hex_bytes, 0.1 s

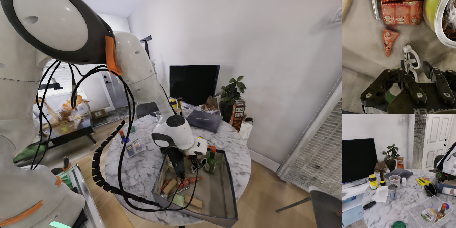R 101 526 364, 29 95 11, -35 0 94, 44. Camera 567, -4 47 88, 100 8 0

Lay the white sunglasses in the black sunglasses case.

8008008008008008007D2
